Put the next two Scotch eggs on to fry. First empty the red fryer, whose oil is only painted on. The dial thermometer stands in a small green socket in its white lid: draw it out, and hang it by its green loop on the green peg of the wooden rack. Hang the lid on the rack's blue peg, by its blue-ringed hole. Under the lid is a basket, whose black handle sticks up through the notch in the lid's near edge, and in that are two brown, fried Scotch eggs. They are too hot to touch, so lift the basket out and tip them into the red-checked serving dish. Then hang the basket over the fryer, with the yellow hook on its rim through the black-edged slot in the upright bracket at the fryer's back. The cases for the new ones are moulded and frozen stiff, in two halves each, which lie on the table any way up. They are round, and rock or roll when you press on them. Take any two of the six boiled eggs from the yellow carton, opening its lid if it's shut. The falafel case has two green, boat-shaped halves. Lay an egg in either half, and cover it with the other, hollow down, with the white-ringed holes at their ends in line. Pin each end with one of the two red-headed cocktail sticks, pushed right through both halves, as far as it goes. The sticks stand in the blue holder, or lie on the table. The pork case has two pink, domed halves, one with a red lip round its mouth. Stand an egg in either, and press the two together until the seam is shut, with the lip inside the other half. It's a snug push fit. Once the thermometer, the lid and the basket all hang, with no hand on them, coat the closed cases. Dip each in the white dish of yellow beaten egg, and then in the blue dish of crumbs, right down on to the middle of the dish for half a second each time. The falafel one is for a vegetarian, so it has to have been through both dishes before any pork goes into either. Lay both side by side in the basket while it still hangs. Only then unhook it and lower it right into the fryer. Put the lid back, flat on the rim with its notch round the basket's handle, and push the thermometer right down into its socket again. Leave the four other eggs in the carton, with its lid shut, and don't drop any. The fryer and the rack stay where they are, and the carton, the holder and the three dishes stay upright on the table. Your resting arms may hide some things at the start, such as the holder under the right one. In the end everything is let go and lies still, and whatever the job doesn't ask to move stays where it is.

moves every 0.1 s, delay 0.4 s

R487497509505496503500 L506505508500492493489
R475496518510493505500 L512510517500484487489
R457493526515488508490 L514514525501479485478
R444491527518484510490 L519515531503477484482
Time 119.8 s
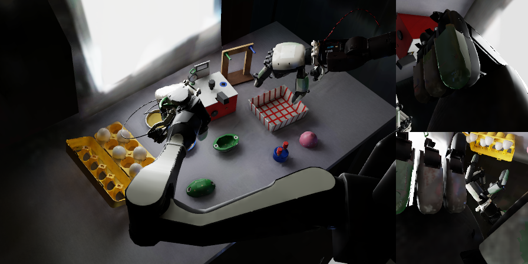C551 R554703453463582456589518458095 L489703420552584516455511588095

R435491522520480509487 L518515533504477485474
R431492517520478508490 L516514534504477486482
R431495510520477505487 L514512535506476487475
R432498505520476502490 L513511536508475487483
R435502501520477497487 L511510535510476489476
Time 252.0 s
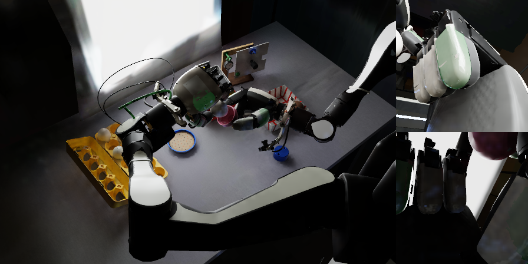C551 R515686412423449462552484416052 L506675410561578518563440549036

L507504502
L505500500
L502498500
L502498501
L501498501
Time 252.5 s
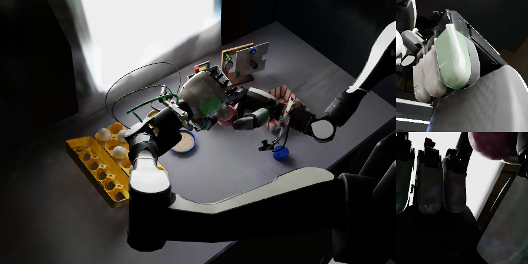C551 R515686413422449463551484416052 L510679411561578517564440548036

L501498501
L501498501
L501498501
L501498501
L501498501
L501498501
L501498501
hold
L501499500500500500523
L501499500500500500523
L501499500501501500519
L500499500501501500511
L500500500500500500508
L500500499500500500506
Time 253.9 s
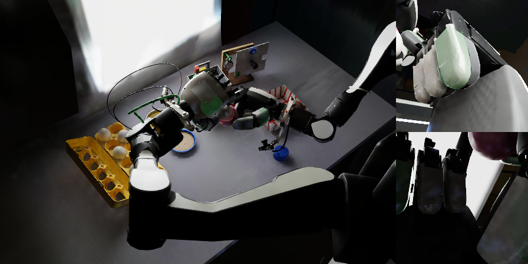C551 R515686413423449463551484416052 L510679411561577517563440549040

L500500499500500500505
L499500500500500500505
hold
L491487495
L483475491500499501500
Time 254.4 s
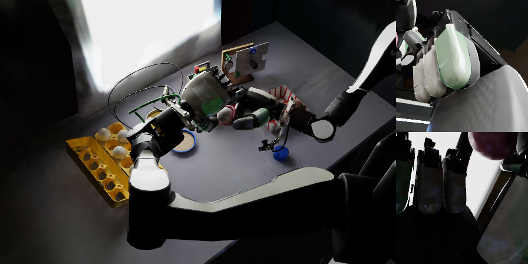C551 R515686413423449463551484416052 L511679411562577517563439548047

L470486481497499507508
L457503471492499512508
L454524465488500515512
L454534466488500516511
L461542467487501514513
L468545470487502512510
L474545473488502510511
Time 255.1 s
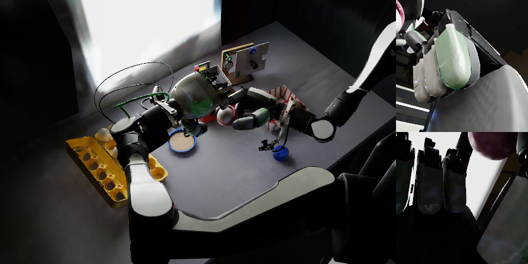C551 R515686413423449463551484416052 L500678401554584506570451552052

L477544476490501509509
L479549476490501508510
L479552474489502507509
L480553475489502507510
L481551478490501507509
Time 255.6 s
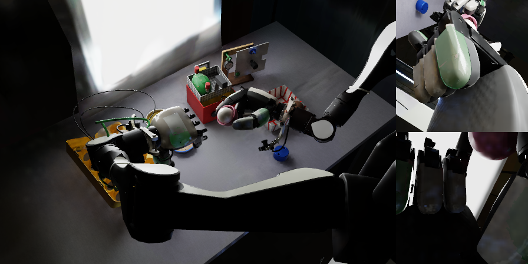C551 R515686413423449463551484416052 L484699388534593489580478556061

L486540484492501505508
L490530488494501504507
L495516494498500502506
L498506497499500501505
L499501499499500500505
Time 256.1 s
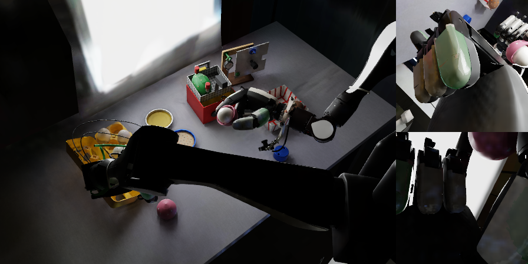C551 R515686413423449463551484416052 L474721377521594474583497556067

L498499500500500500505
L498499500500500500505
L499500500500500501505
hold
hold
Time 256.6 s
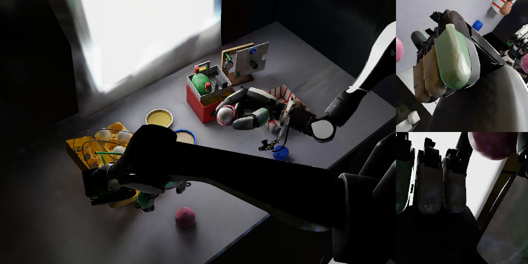C551 R515686413423449463551484416052 L473725376520594472583499556069

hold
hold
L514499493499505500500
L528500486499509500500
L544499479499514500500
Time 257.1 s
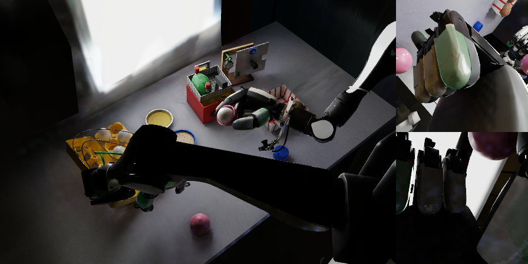C551 R515686413423449463551484416052 L473725376520594472583499556069

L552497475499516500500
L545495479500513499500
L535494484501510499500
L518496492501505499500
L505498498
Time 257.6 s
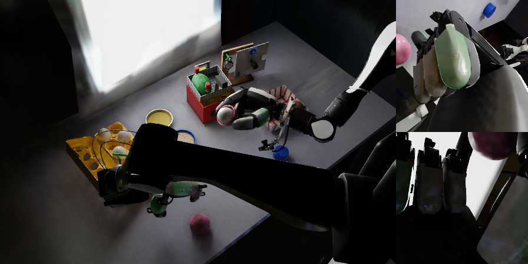C551 R515686413423449463551484416052 L487726369513594468591501541069

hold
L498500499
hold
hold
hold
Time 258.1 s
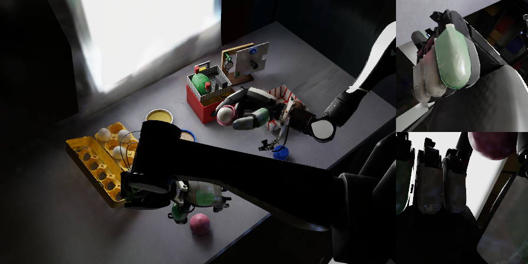C551 R515686413423449463551484416052 L497725365512594468595499532069

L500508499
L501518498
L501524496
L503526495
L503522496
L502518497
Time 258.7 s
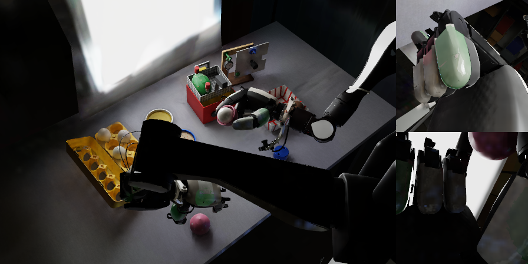C551 R515686413423449463551484416052 L495727365511594469595500533069

L501510499499500500460
L501505499499500500460
L501501500500500500460
L500501500500500500460
L500501500499500500460
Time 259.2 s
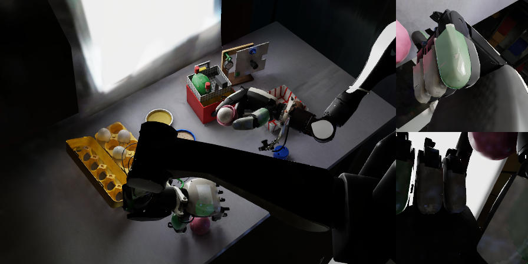C551 R515686413423449463551484416052 L496736363511594468595500532062

L500501500499500500460
L499489501
L499478501
L499475502
L498477501
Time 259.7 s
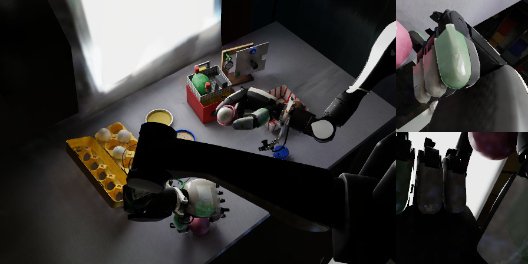C551 R515686413423449463551484416052 L496736363511594467594500533052

L498487500
L499494500
L500498500
hold
hold
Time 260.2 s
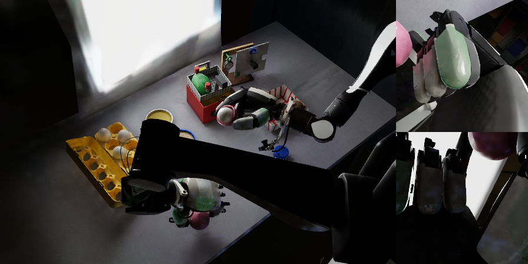C551 R515686413422449463551484416052 L496728363511594467594500533052

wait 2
L501488508501498499490
L503476515501495497490
L503463524502493496490
L502456528502492496490
L501457529503492496490
L501461527503493497490
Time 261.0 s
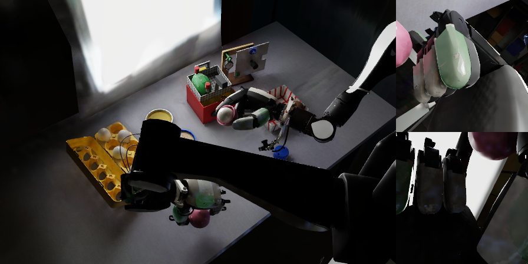C551 R515686413422449463551484416052 L497724365514593467594499535052

L501466523503494498490
L501468524504494498490
L501470522503494498490
L501471521503495498490
L502472521503495497490
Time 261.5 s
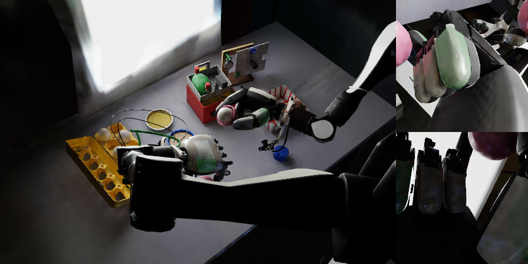C551 R515686413422449463551484416052 L499705377527591469588491547052

L503472523503495497490
L503472523503495497490
L502471524503495497490
L503468525503494497490
L503466529503494497490
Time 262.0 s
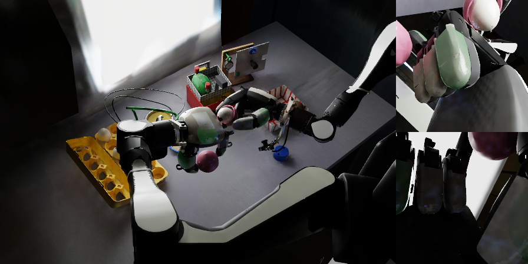C551 R515686413422449463551484416052 L500691386535589471582486556052

L504461533504492496490
L505458537504491495490
L507473538504491494490
L509490538503491494490
L508509524500494497490
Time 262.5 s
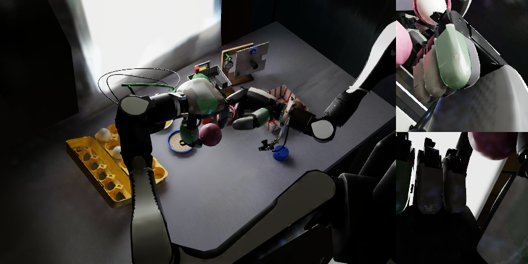C551 R515686413422449463551484416052 L502676396544587476573481566052

L508518511499497499490
L506514502
L503506499
hold
hold
